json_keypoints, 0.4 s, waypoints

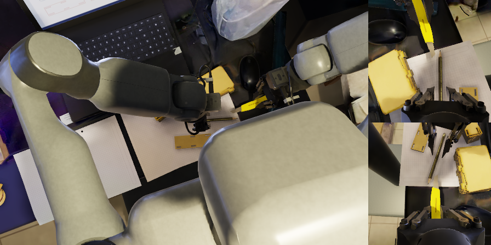R 251 -214 40, -3 31 -95, 100 8 0, 20. L 252 -76 13, -6 -25 -97, -97 26 0, 26. Camera 66 57 1283, 15 -5 -99, -31 -95 0
{"right": {"points": [253.6, -250.4, 153.8, 230.6, -215.1, 39.7, 270.4, -212.0, 39.7]}, "left": {"points": [259.3, -45.8, 128.7, 229.6, -70.4, 12.8, 273.9, -82.1, 13.0]}}

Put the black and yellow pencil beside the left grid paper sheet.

{"right": {"points": [253.6, -250.2, 154.1, 236.0, -214.4, 40.0, 265.1, -212.1, 39.9]}, "left": {"points": [259.3, -45.9, 129.3, 242.1, -73.8, 13.5, 261.4, -79.0, 13.6]}}
